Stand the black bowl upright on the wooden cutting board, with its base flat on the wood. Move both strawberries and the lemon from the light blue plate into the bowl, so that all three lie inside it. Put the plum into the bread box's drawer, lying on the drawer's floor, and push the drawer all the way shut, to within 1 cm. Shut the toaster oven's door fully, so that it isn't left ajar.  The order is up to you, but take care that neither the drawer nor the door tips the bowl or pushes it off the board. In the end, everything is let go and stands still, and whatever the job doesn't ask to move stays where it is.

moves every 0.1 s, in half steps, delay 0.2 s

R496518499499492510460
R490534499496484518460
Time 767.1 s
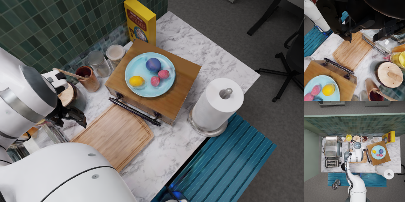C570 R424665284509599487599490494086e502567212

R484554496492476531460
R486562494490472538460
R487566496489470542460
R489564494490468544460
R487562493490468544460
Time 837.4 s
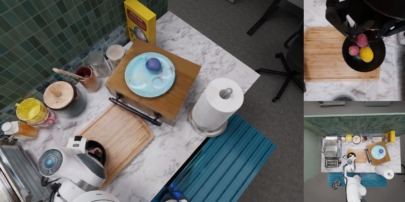C570 R430719250500600500570500571048e503565205

hold
hold
hold
hold
R503500500500500500514
R503500500500500500513
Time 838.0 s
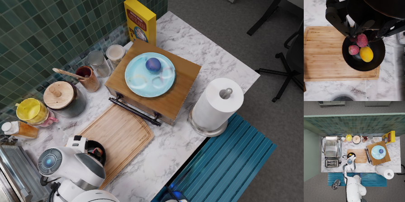C570 R429719251500600500570500571048e503565205

R503498500500500500513
R501496499500500500507
R501470499
R501446499
R509408506
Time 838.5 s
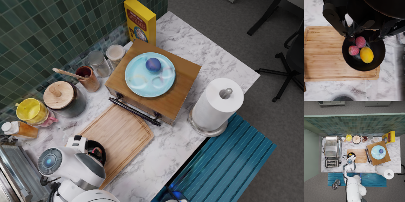C570 R429719251500600500570500571061e503565204

R517378508501498499500
R535388527504494496500
R550410541508490494500
R561444552511488491500
R570470563511486489500
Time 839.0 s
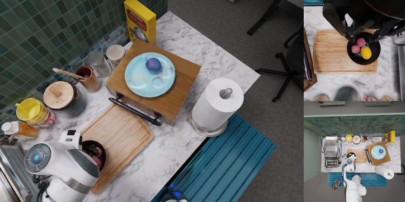C570 R430706255501600502570498571061e509564198

R575486569511486486486
R577494573511486486486
R577496573511486486489
R574498573511486486500
R571502573511486489500
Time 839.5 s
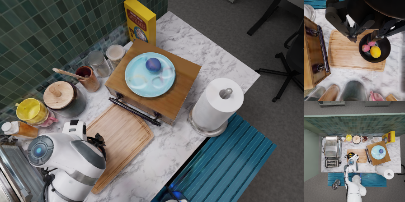C570 R439701268506599511565487575048e513564195

R567504575511486489500
R564506578513486490500
R561510578513484490500
R558510578513484490500
R558512578511484491500
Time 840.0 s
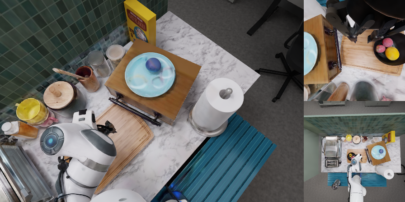C570 R451700283514597520558476578047e513564197

R557510576511484491500
R557510579511486491500
R555512578511486491500
R554514579511486491500
R546528576510488493500
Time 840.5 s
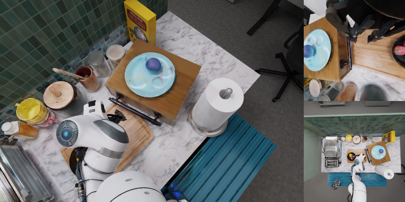C570 R463701297518594530550465579047e512564202

R540540571508490494500
R523538551504494499500
R513546538
R506546531
R503544528
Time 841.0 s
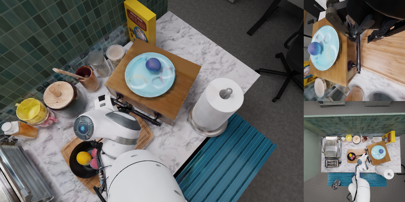C570 R472706309521591537542458580047e511565209

R503540525
R500528520
R499524518
R499518516
R499518516
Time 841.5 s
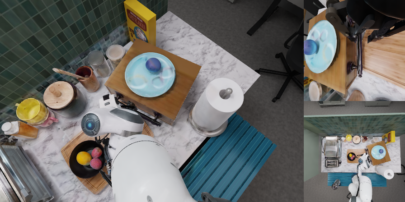C570 R473713312521591537542458580047e509567217

R500518514
R500520514
R500520514
R497514511
R497510508
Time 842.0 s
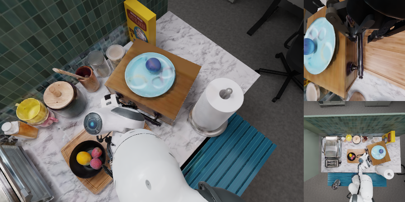C570 R474716314522590537542457580047e508568220

R496504507
R496502507
R497500506
R497500506
R499500504
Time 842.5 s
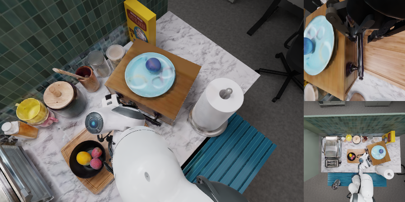C570 R474718315521591537542458580047e507569222

hold
hold
R496500499
R496500499
hold
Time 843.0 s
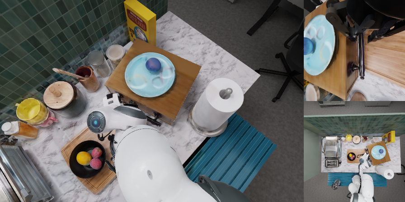C570 R474718316520591537543458580047e508569222

hold
hold
hold
R503500500500500500460
R501500499500500500460
R501500499500500500460
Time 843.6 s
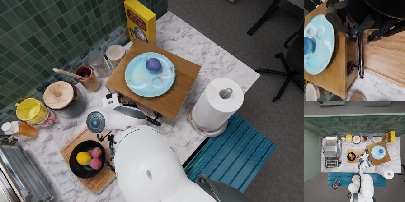C570 R474718315520591537543458580046e508569222

R500500500500500500465
R500502497500500500472
R500502497500500500472
R496502487500500500472
R490502479
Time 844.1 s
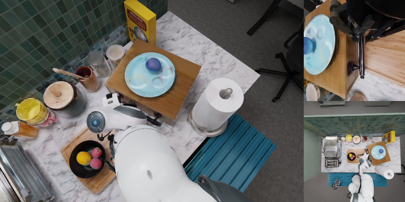C570 R474717316520591537543458580029e508569222

R484502468
R479502456
R476502451
R474502449
R477502455
R479502456
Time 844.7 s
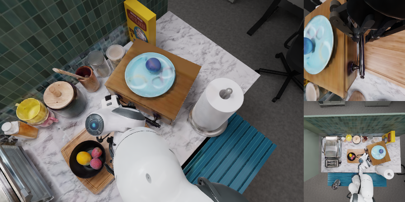C570 R473717314520591537543458580029e508568221

R480502458
R480502458
R480502458
R481502462
R484502468
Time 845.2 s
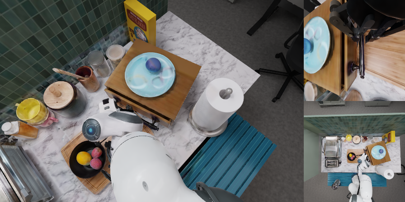C570 R471717310520591537543458580029e507568219

R486502472
R489502475
R489502475
R489502475
R489502475
R489502475
R489502475
R481502462
R474500449
R464500428
R456500414
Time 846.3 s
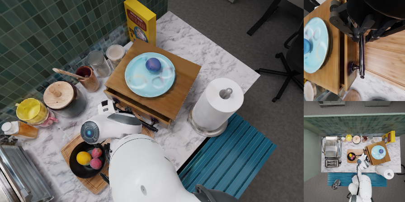C570 R470717308519591538543458580029e507567218

R452500407
R452500407
R459500420
R464500431
R470500439
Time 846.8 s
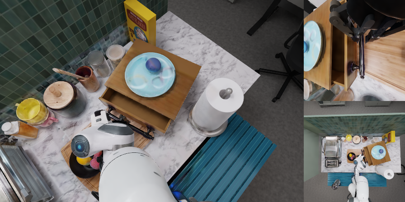C570 R464717298520590538542457580029e507566214

R474500446
R476500451
R477500455
R479498456
R479498456
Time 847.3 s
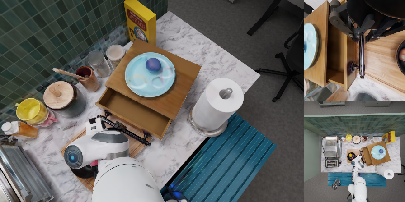C570 R461717291520590538542457580029e506566211

R479498456
R481498459
R484498465
R487498470
R489498475
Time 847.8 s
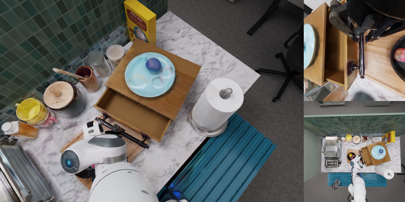C570 R459717288520590538542457580029e506566209

R489498475
R489498475
R489498475
R489498475
R489498475
R489498475497502500519
R489498475497502500519
R489496475497500500519
R493494479497500500512
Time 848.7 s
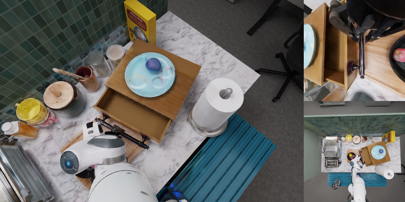C570 R458717288520590538542457580032e506565209

R497470477
R498446473
R494404463
R491368455
R516354493503498497500
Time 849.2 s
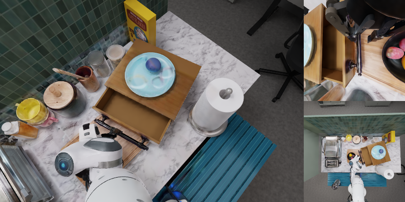C570 R454715284519592535544460580048e507565206

R543352534501500499500
R568370579497502500500
R580388604493502501500
R573414603490502501500
R563432593489502500500
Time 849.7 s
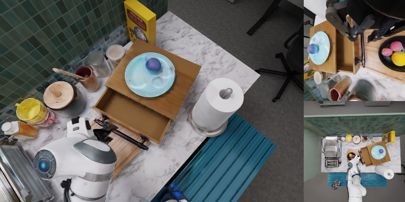C570 R455692287518592536546460579048e517564191

R546458562492500497500
R540470559490500499538
R540478565489500500538
R547486580486502500536
R554492593484504501527
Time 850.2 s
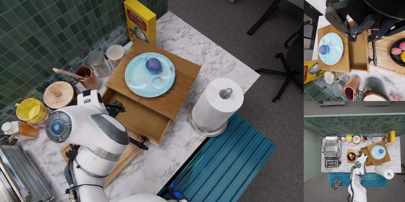C570 R464681301515593533548464580054e520564191

R556502600484504501518
R554508602483504503510
R553510600483504503500
R553510600483504503500
R553510600483504503500
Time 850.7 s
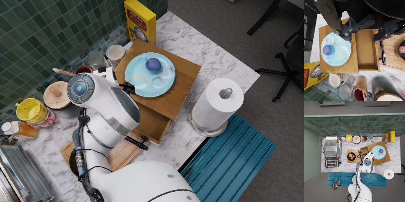C570 R472680316512596526553471580086e518564200

R553510600484504504500
R551508602484504504500
R553508600484502504500
R554508602484502504500
R553508603484502504500
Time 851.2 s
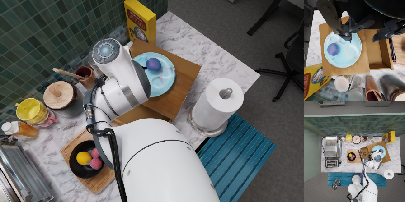C570 R480681332509598518557480580086e513566214

R553510603484502504500
R553510603484502504500
R554510604484502504500
R551508602484502504500
R541506580489502503500
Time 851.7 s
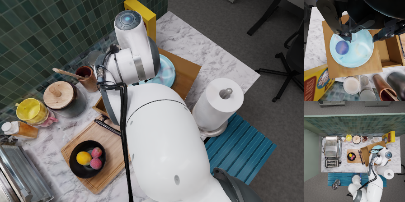C570 R487683348505599511561488579086e509571228

R538504572489500503500
R534502562490500504500
R533500558490500504500
R534498554492500503500
R530498541493498501500
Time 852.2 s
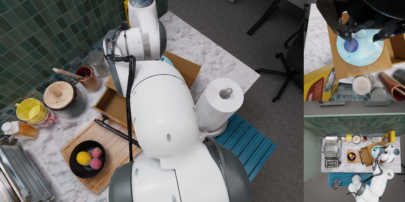C570 R493684360503600505563495577086e507578241

R526498534494498503500
R523498531494498503500
R523498528494498503500
R526498528496498501500
R526498528
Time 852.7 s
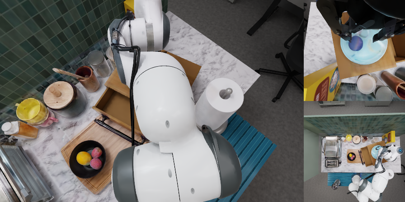C570 R495685365501600502564497576086e507583247

R527498527494498503500
R524498521494498503500
R523496517
R520496514
R516496510
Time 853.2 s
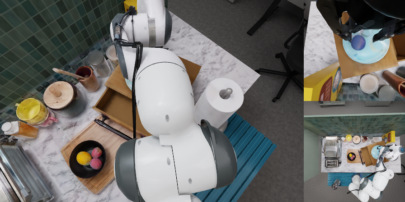C570 R496685369501600501565499576086e507586250

R516494507
R517494506
R516496507
R511498506
R506500503
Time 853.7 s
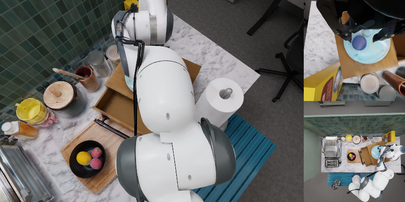C570 R498685370500600500564500576086e507587252

hold
hold
hold
hold
hold
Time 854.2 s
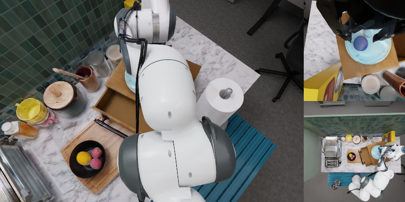C570 R499685370500600500564500577086e508588253

R496512499
R493524499
R492536500
R493546501
R496550504
R497550506
R500548506
R500544506
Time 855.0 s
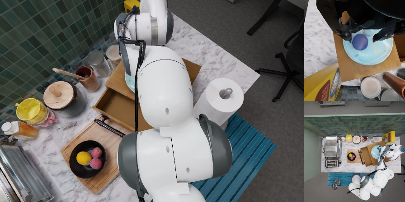C570 R498691370500600497564502577086e507590254

R499538504506500500500
R499532504506500500500
R499522504506500500460
R499514504506500500460
R500508506506500500460
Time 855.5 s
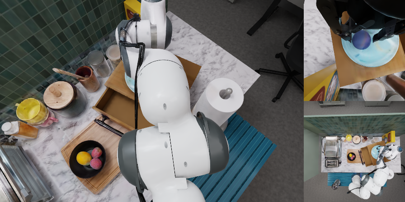C570 R498697370500600497564502577085e507591256

R499508504506500500460
R499508504506500500460
R500508500506500500460
R500490497
R501474493
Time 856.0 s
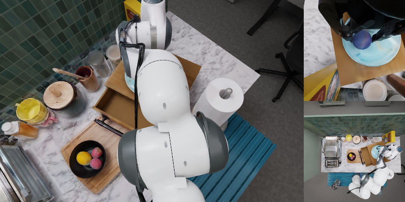C570 R498698371500600499564501577079e507592256

R496446482500496500490
R491418472500494500490
R487420456500480500490
R486432441499468499490
R484456422497456497490
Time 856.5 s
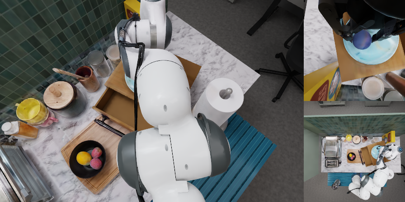C570 R496693371499600501562499578079e507590254

R484474411496450496490
R484486408497448494490
R484488411499446493490
R484490414500446494490
R484488414503446494490
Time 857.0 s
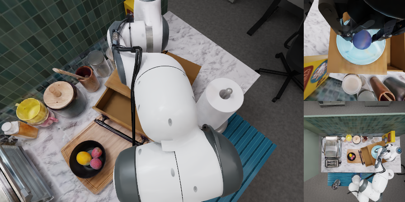C570 R491688361498600499539501592079e508582246

R485488415504446496490
R485488415504446496490
R485486415504446496490
R487486417504446496490
R486486418504444496490
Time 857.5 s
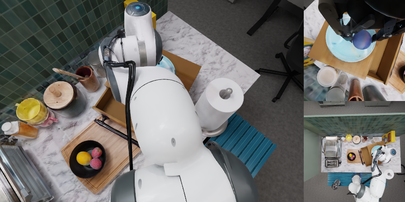C570 R485689347498600499505502600079e509575237

R487488419504444496490
R486488421504444496490
R487488422504446496490
R486488424504446496490
R486488424504446496490
